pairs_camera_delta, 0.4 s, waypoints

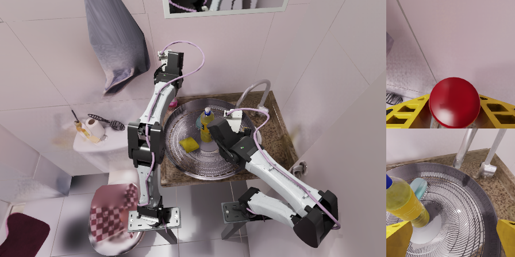R 147 0 830, 21 -38 90, 98 13 -17, 87. L -116 -247 944, -27 -38 88, 95 -26 18, 39. Camera 930, -1 -54 -84

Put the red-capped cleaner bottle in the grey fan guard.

R: position x=+124 y=-53 z=-26 rotation rx=-18.5 ry=-11.2 rz=-11.9 grip=+1 | L: position x=+0 y=-1 z=-2 rotation rx=+0.3 ry=+0.0 rz=+0.0 grip=-7
